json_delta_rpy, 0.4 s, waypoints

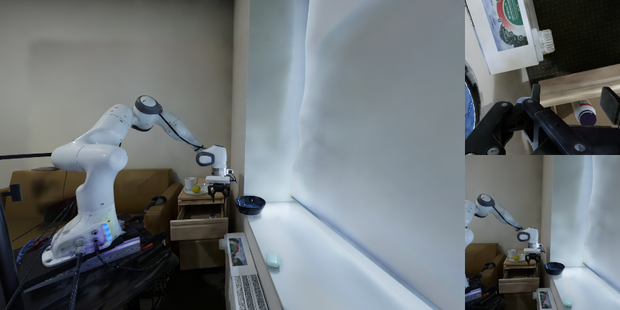R 529 -183 294, -2 -2 -100, -50 87 0, 67. Camera -118 -785 702, 78 61 -13, 62 -79 2

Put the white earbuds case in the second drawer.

{"arm": {"position": {"x": -70.6, "y": -132.1, "z": 93.3}, "rotation": {"roll": 0.9, "pitch": -1.2, "yaw": -11.5}}}
